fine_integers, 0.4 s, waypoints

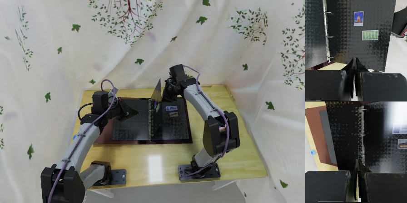R 341 -74 175, 45 41 -79, -10 -86 -51, 0. L 260 65 195, 53 -68 -51, -2 -61 79, 0. Camera -169 -17 908, 56 -1 -83, -6 -100 -3
34124,-7372,17463,-25645,2936,-5826,0,25995,6472,19532,21480,2894,6313,0

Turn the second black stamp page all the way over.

35781,945,20280,-22400,3808,-7150,0,25995,6472,19532,21480,2894,6313,0
